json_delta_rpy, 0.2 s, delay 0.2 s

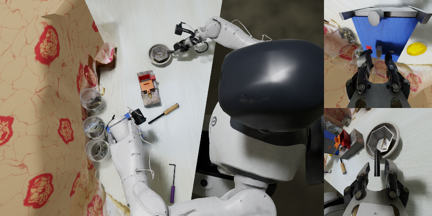R 327 -478 68, 72 40 -56, 10 -86 -49, 43. L 502 53 158, 24 -12 -96, -68 69 -26, 34. Camera 269 191 1206, 6 -27 -96, -98 -20 0

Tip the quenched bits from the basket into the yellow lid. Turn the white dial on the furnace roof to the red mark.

{"right": {"position": {"x": -0.1, "y": -0.2, "z": 0.1}, "grip": 0.00}, "left": {"position": {"x": 0.8, "y": -1.5, "z": -6.2}, "rotation": {"roll": -0.2, "pitch": 0.1, "yaw": 0.0}}}
